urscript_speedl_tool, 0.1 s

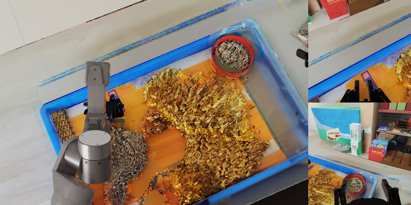R 322 836 438, -74 27 62, 64 2 77, 70. L -110 1014 380, 3 70 71, 100 -1 -4, 17. Camera 1091, 0 94 34, 100 0 0

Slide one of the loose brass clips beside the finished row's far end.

speedl(in_tool([0.000, 0.000, 0.000, 0.00, 0.00, 0.00]), a=5) # right
rq_move(0) # right
speedl(in_tool([-0.001, 0.009, 0.000, 0.00, 0.00, 0.00]), a=5) # left
rq_move(200) # left
